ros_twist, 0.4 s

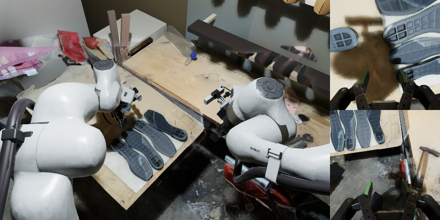R 429 -133 244, 18 16 -97, 65 -76 0, 66. L 586 271 73, -6 0 -100, -84 -55 5, 67. Camera -29 80 1087, 55 -1 -83, -3 -100 0

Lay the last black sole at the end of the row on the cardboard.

right_twist: {linear: {x: 0.000, y: 0.000, z: 0.000}, angular: {x: 0.00, y: 0.00, z: 0.00}}
right_gripper: {position: 0.065}
left_twist: {linear: {x: 0.094, y: 0.023, z: 0.002}, angular: {x: 0.04, y: 0.06, z: 1.01}}
left_gripper: {position: 0.067}
